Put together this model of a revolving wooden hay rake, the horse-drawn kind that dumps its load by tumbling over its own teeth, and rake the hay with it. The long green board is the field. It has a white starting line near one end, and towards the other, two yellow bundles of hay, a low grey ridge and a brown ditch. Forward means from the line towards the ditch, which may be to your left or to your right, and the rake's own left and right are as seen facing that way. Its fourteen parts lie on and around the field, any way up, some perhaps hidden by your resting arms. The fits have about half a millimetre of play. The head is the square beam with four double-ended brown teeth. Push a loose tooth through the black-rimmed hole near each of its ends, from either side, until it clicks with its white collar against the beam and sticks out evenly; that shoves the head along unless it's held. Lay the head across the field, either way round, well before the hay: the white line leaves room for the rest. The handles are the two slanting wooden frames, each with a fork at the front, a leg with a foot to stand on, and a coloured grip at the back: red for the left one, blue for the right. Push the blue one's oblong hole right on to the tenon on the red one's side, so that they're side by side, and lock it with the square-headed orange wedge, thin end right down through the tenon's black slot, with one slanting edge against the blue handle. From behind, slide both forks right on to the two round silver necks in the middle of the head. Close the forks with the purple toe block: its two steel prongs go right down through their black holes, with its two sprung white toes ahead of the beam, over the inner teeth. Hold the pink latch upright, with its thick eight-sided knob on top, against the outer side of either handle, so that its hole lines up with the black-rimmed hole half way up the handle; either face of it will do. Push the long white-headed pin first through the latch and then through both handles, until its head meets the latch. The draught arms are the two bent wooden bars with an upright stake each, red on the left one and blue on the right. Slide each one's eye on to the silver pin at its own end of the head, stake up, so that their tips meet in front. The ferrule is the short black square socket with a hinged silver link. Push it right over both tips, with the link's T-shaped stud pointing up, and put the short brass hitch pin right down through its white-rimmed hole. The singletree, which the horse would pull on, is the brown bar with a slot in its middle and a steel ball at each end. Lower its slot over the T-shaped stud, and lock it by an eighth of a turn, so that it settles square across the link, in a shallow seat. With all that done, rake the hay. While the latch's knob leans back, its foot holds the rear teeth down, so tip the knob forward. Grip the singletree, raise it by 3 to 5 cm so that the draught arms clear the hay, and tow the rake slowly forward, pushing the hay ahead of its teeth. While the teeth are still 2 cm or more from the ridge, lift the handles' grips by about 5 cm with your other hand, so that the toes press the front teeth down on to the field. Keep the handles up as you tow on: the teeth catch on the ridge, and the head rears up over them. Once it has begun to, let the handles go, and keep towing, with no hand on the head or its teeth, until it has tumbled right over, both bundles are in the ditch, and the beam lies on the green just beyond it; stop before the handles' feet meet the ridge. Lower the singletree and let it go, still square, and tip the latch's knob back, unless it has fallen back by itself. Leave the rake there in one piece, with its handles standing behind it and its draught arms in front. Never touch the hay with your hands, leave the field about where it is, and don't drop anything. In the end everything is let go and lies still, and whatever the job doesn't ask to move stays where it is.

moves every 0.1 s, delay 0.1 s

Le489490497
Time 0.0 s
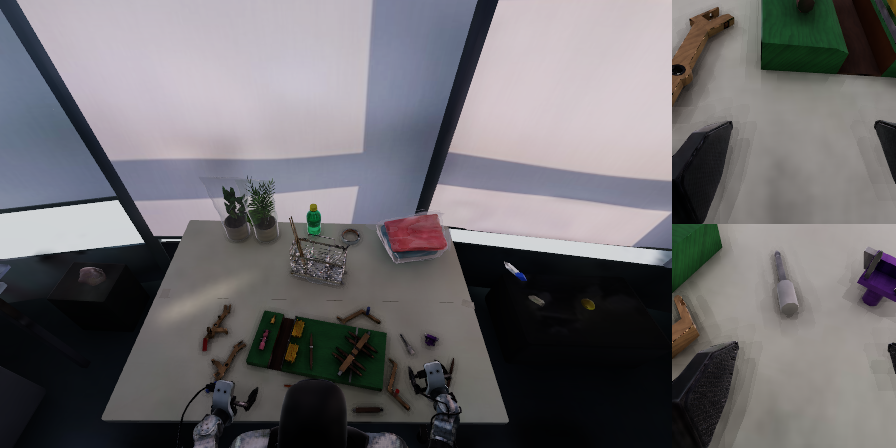C547 R575763344487545588597487521082e560733263 L438761327528549582596483477082e438731246

Le479479496
Le476476497
hold
hold
hold
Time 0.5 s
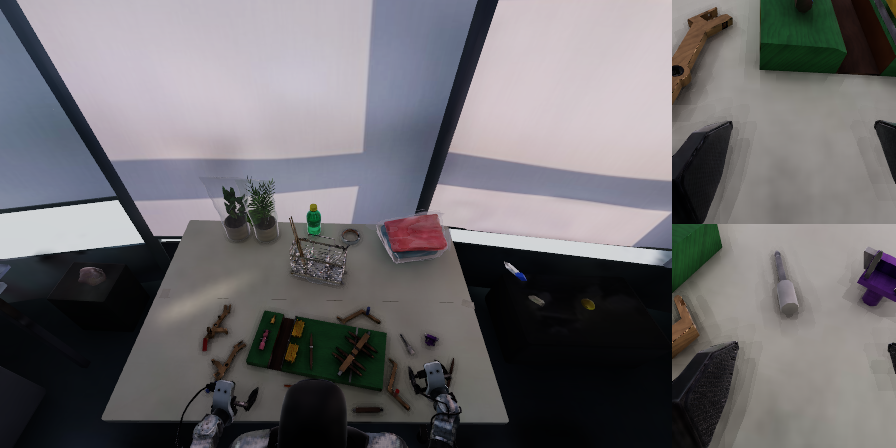C547 R575763344487545588597487521082e560733263 L438761327528549582596483477082e432725245

hold
hold
hold
hold
hold
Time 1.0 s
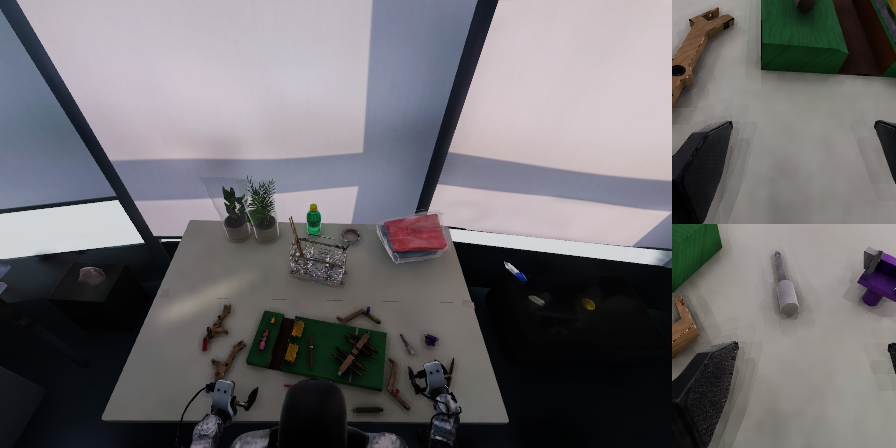C547 R575763344487545588597487521082e560733263 L438761327528549583596483477082e432725245

hold
hold
L509495510500498500486
L518489521500496500486
L527486528500496499492
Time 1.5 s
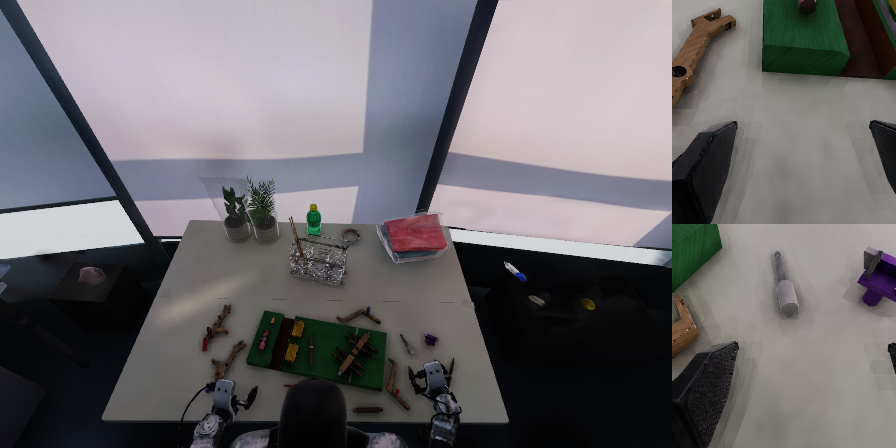C547 R575763344487545588597487521082e560733263 L439760328526549583596483480073e432726247

L521490520
L522493517499497500485
L525491519500496500485
L533487525501496500492
L525493516
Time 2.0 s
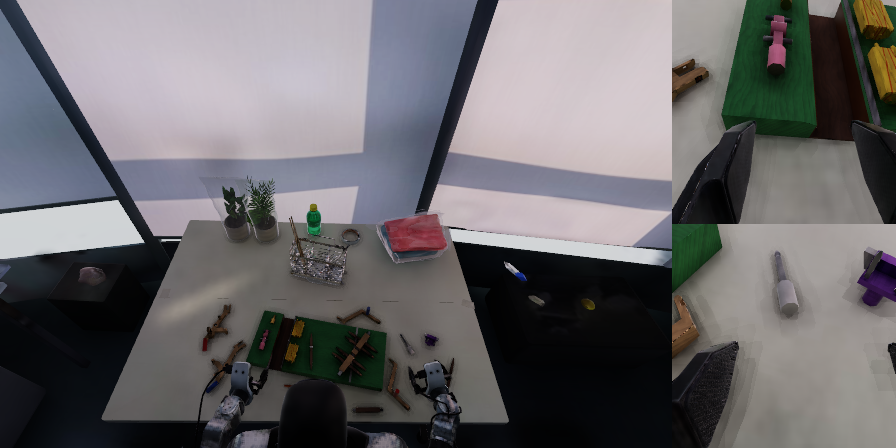C547 R575763344487545588597487521082e560733263 L449754339521547586598484485055e432733256

L528496512499498501485
L532496512499497503485
L541493517501496503491
L530496510500498503500
L532499503499498504493e516510520
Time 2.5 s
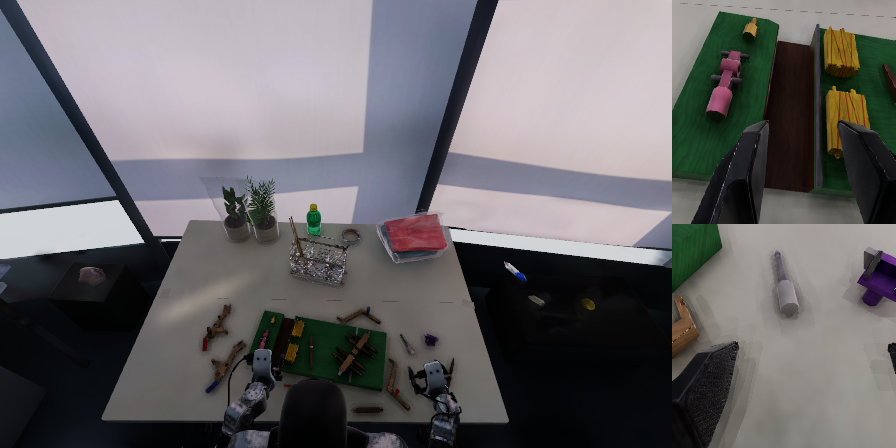C547 R575763344487545588597487521082e560733263 L462751347514547587599486491040e439741269

L534498500500496507494e521510519
L544496501501496506500
L534496500501498505500
L527498497501498505500
L524499495501499505500
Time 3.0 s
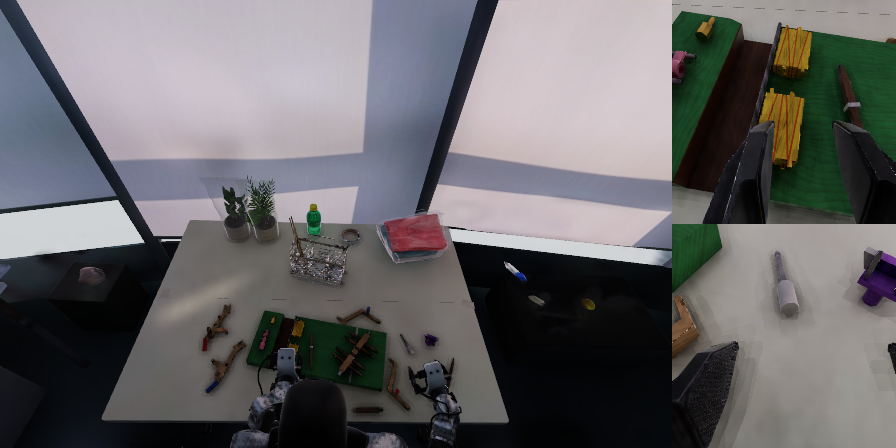C547 R575763344487545588597487521082e560733263 L474751347505549587600493498034e449746276

L525497495502499504500
L521496497503499504500
L519495498503500502500
L517495499503500502500
L515494499
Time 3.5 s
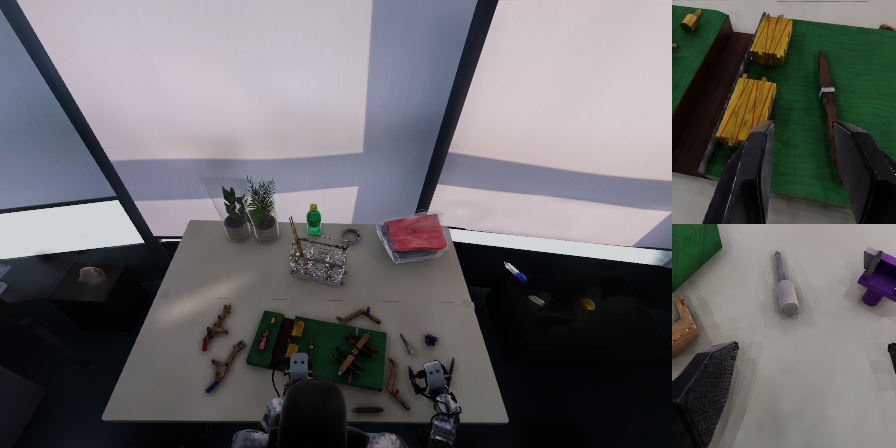C547 R575763344487545588597487521082e560733263 L481752344499549587600498502034e455747276

L514494499502500501500
L514494499
L514494499502500501500
L512495500
L509494501503501500500
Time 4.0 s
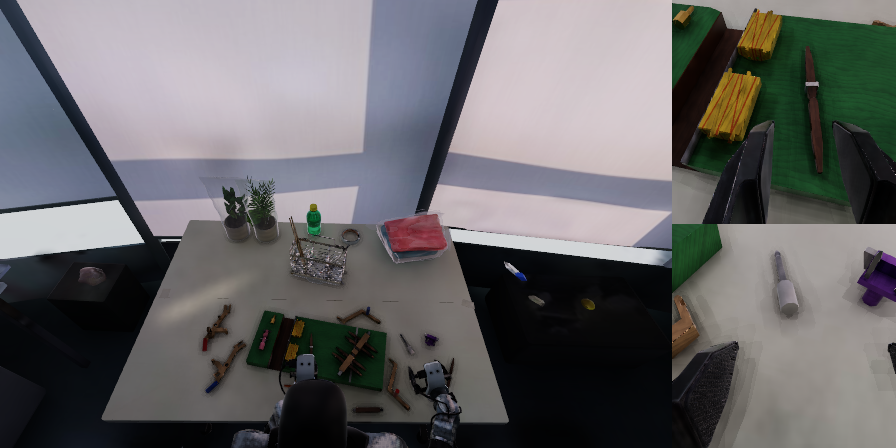C547 R575763344487545588597487521082e560733263 L484752343496550587600500504034e458747276

L507494501503502500500e499500505
L506493501503502499500
L507494501
L508494501502502499500
L506495501
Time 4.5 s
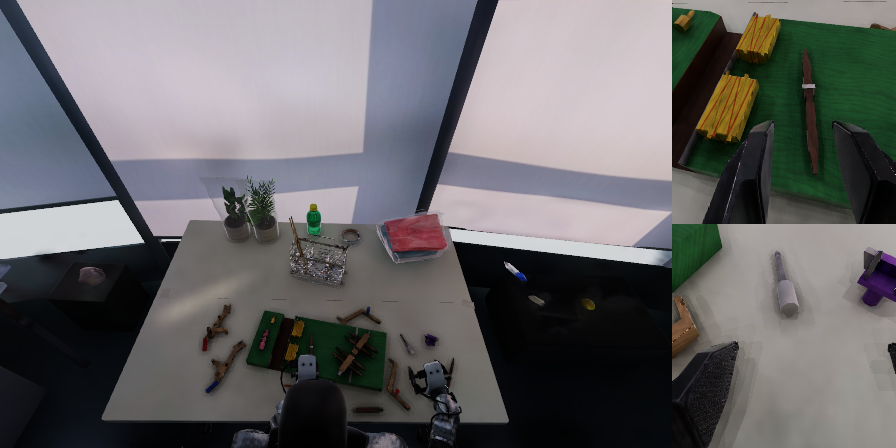C547 R575763344487545588597487521082e560733263 L485752343496548588600501504034e458747277

L503497501
hold
hold
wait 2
R487493501498492500490 L501513504500499501500
R473485502497485499491 L501525509500497501500
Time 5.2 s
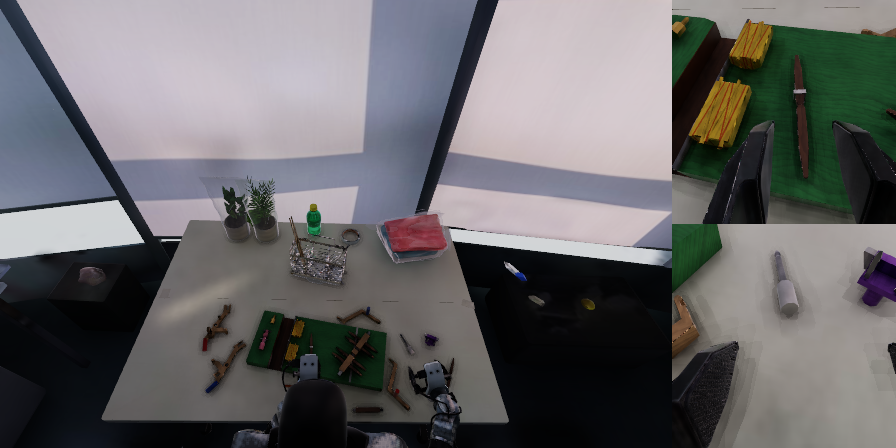C547 R575762344487545588597487521080e560733263 L487751344497547588600501503034e458747278

R475488502497487499494 L500522508501497501500
R471488501496486501489 L498516510501498501495
R469486501496484501490 L498511513501499501495
R474488501497486501494 L497508512
R471487502497486501490 L496504507
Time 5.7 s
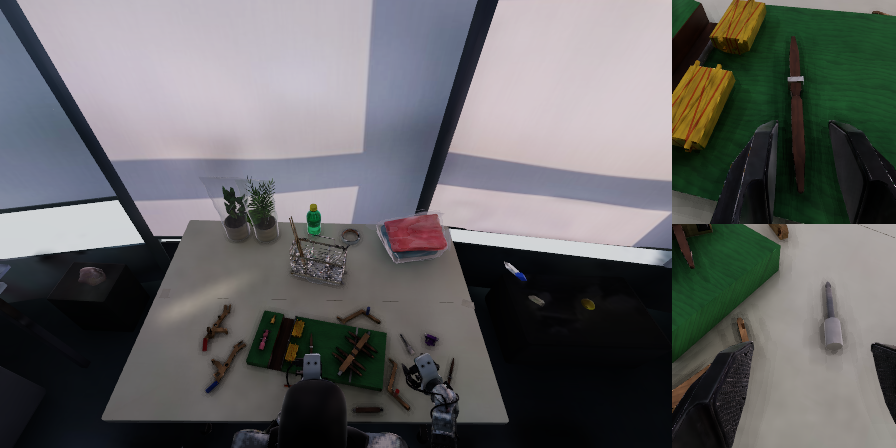C547 R565756345469549581589485543064e564729265 L488759347495547588600502504029e457747278

R468484502496484501490 L496500503
R474486501497486500494 L497499502
R473487500496486501489 L497499502501499500471
R469485501495484501490 L497499502501499500471
R475487501496487501494 L497499501500499500484
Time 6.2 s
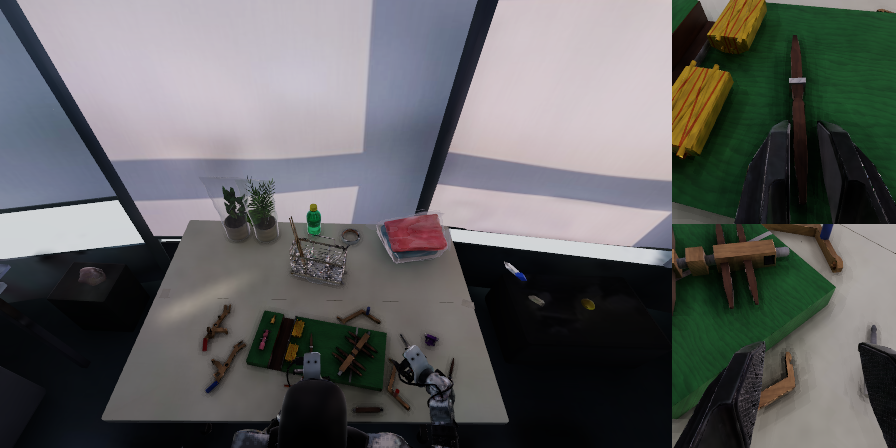C547 R553749346453553571578486561048e568726269 L487760348495547588600502505011e457747279

R473488500496486501489 L498499501500499501495
R469486500495484501490 L499500500500499501495
R475487501497486500494 L500499500500500500495
R474488499495486500490
R471486500495484500490
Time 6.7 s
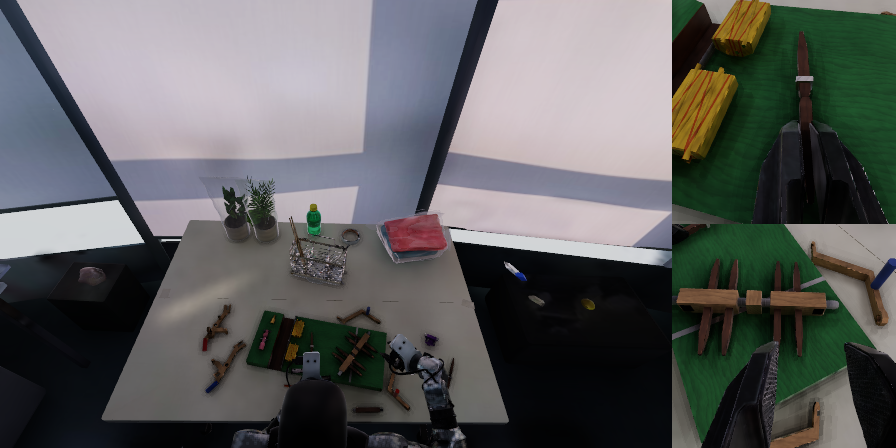C547 R542743347439556556562489578034e571721278 L487760349494547588600502506006e457747279

R476487501496487500494
R475489499495486501500 L502486500500505500495
R471487500494484500500 L503471501500510500495
R465480502494480500500 L504472501499516500495
R465483500493480499500 L503483500499520500495
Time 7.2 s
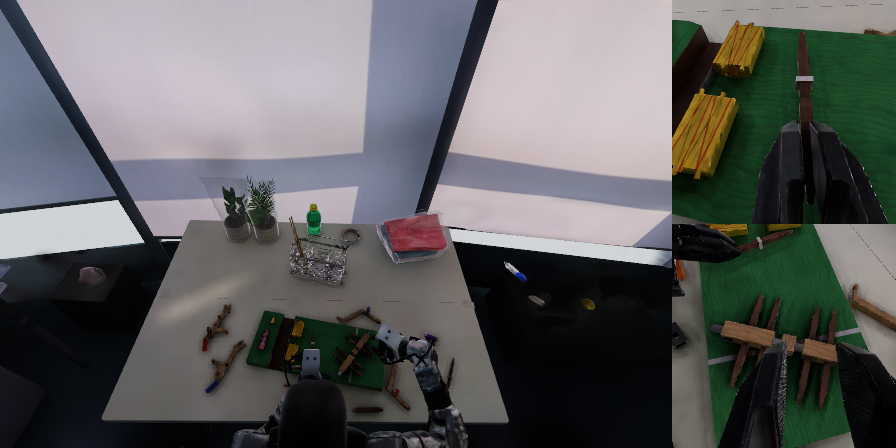C547 R529735349428558538540491591027e570717289 L488753350500546589600502499006e456746282

R478491499493487500500 L502494499498515500495
R477491499494487500500 L504494500499515500495
R473487501494485499500 L505492501499517500495
R477487503497488499500 L503494501499514500495
R491497502497495499500 L503494501499515500495
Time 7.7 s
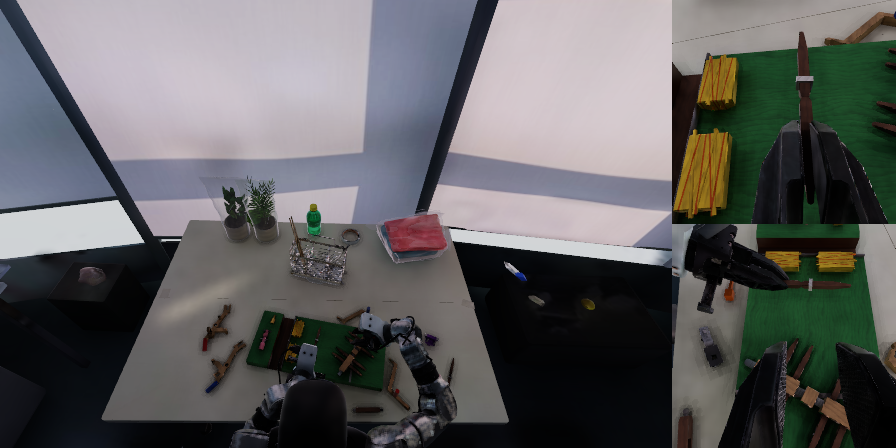C547 R516727348421560514515497599027e566712301 L489749350521547586597503474006e450744287

L504493501499518500495
R500498502e503492500 L503491502500522500495
R499497502e503491500 L504490502499523500495
R498496502 L503490502499522500495
R497496501 L504489503499522499495
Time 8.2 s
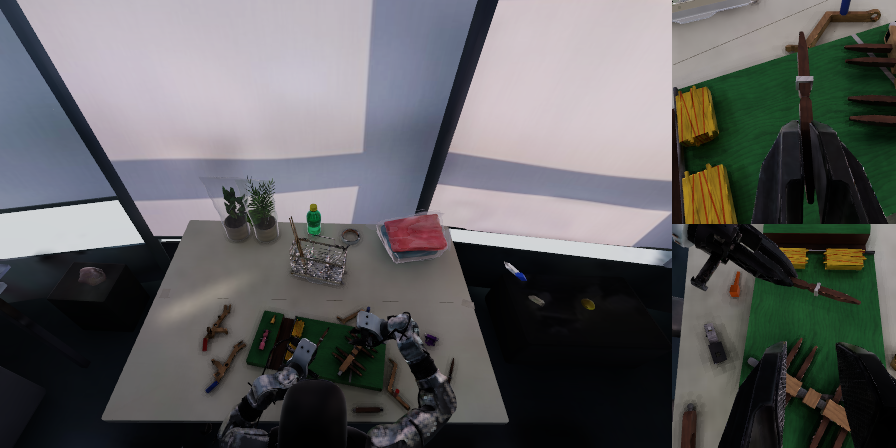C547 R515728348422562510513499599027e566710303 L491746350546548575584504446006e440739293

R500497502 L502490503498521499495
R500498501 L502488504499521499495
L502488505499521499495
L501489505500521500495
L500489506500521500495
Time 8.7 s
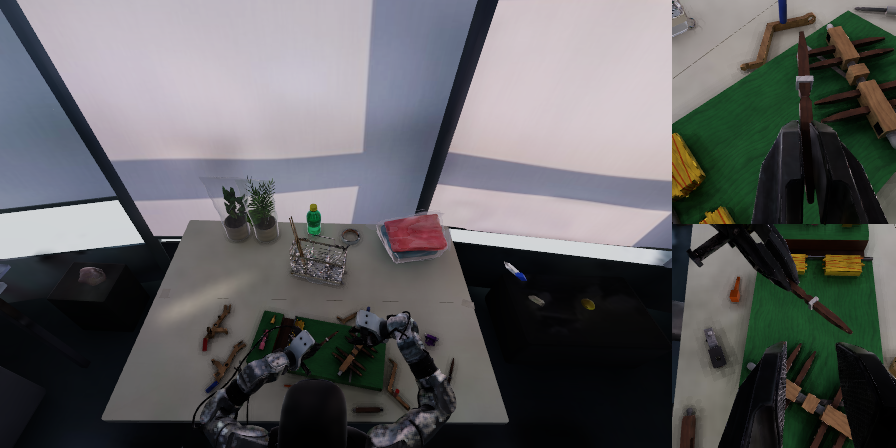C547 R515727349422561511513499599027e566709304 L494742350569549553560501420006e431729299

Re503493499 L500489506501521500495
Re503493499 L499488506501520500495
L499488506501520501495
L498487507501520501495
L497487508501520501495
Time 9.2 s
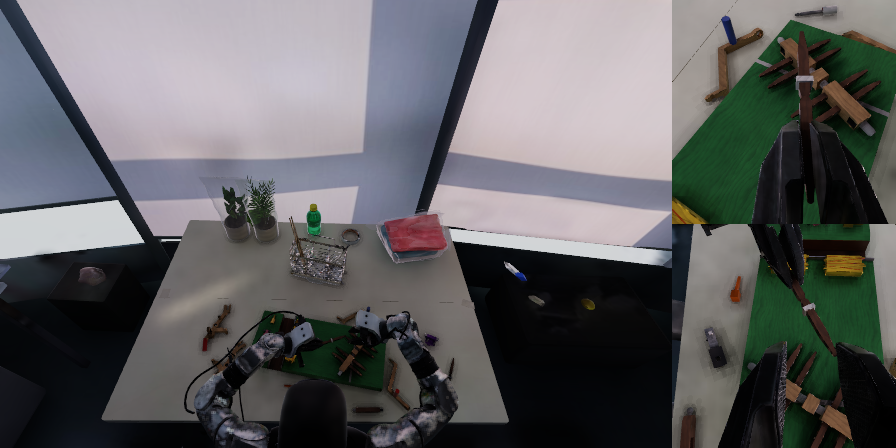C547 R514727349422561510512499599027e566708303 L497738349583550526529500404006e429721305

L496488508501519500495
L497489507501517500495
L497490506501513500495
L497489507501513500495
L498487507501514499495
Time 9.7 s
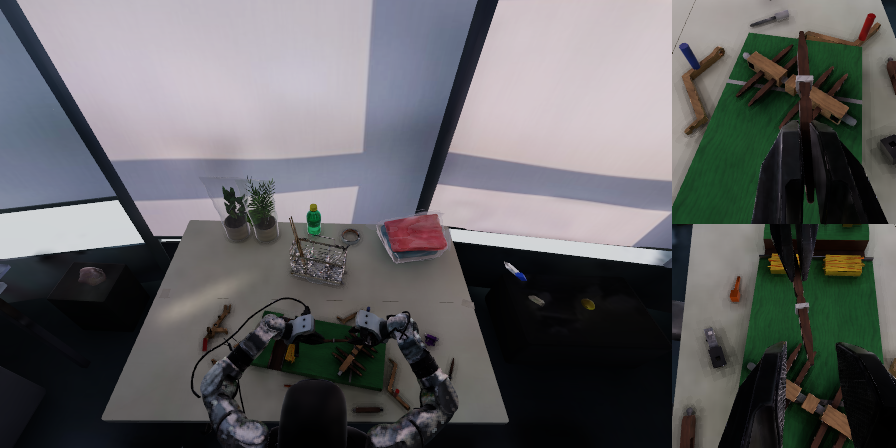C547 R515727349422561511513499599027e567708303 L497735350586550500501499400006e433716312

L498488508502512499495
L496491507502506499495
L495493507
L497492506
L498491506502498499495
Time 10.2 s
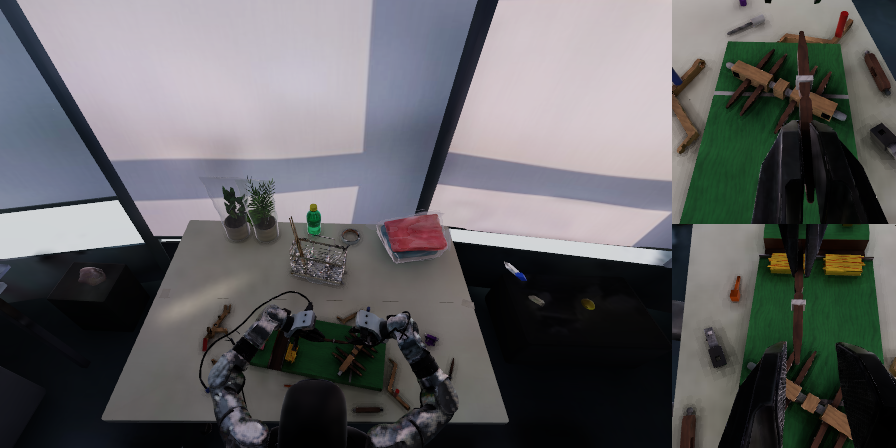C547 R515727349422561511513499599027e567708303 L497734350586550487486499401006e436714315

L498491506502498499495
L498491506502498499495
L498492506
L498494505
L498497503
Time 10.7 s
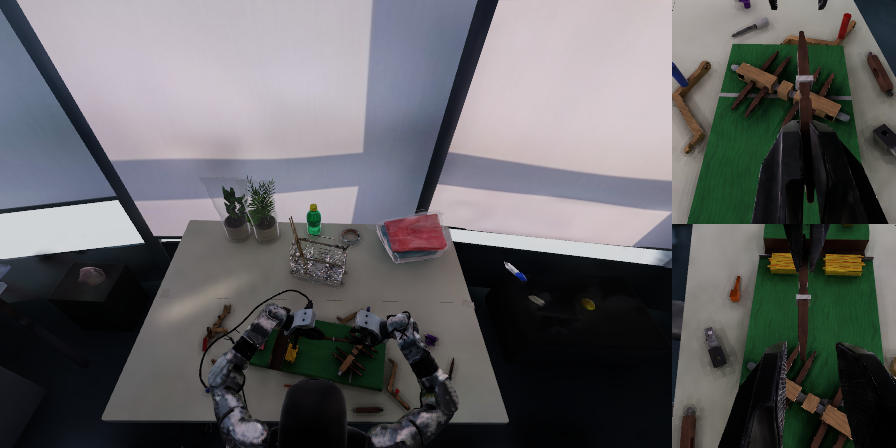C547 R515727349422561511513499599027e567708303 L497732351586550489487500401006e437713315

hold
hold
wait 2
R496504501500500499493
R492507501499500498493
R490509501499500498495
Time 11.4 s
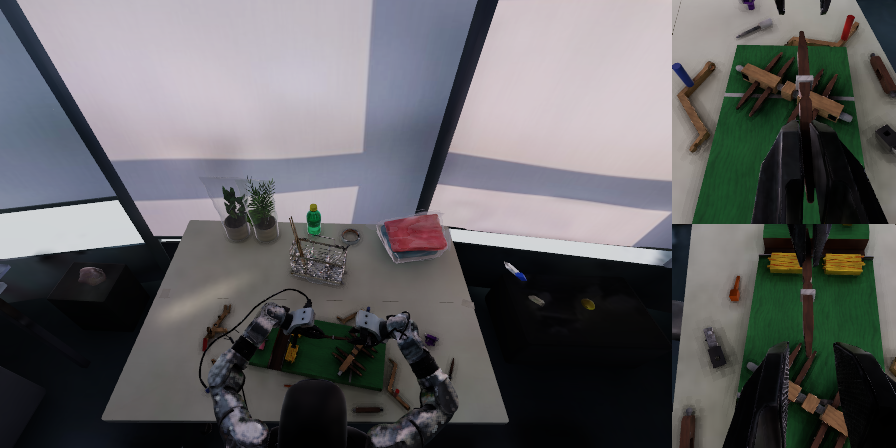C547 R514728349422561511513499599022e566708304 L497732352586550490488501401006e436713315

R491509500
R494507500
R494506500
R494506501
R493507501
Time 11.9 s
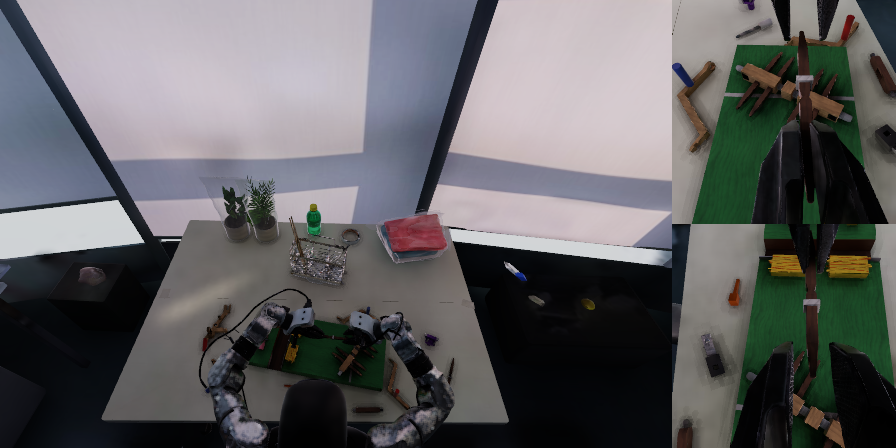C547 R511730349422562510513500599020e565709305 L497732352586550490488500401006e436713315

R494506501
R497504501
R499502500
R499501500501500499480
R499501500501500499480
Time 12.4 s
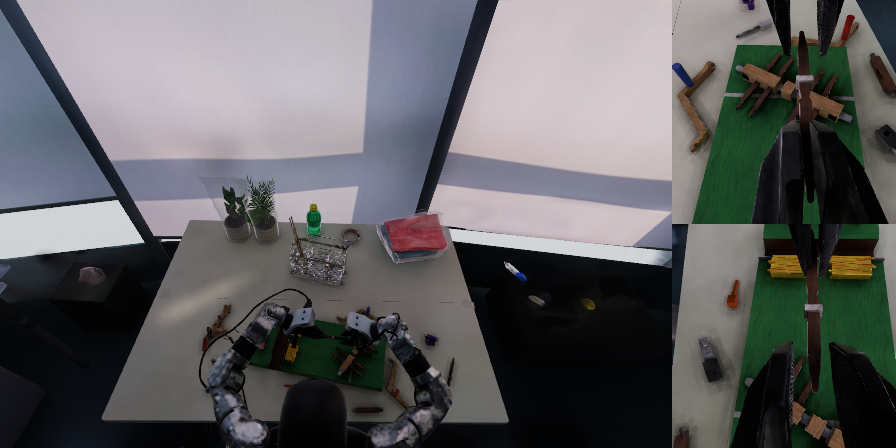C547 R509732349422562510513500599014e564710306 L497732351586550490488500401006e436713315

R500501500500500499492
R500501500500500499495
R500501500500500499495
R500501500500500499495
hold
